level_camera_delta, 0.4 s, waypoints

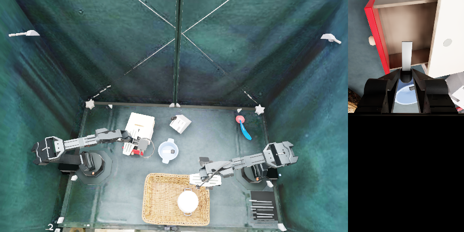R 176 1183 156, -1 97 -22, -100 0 4, 30. L -170 1216 395, 37 93 8, 28 -19 94, 19. Camera 1317, 2 90 43, 100 -2 0

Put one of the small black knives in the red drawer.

R500500500500500500499 L497532512501495499481
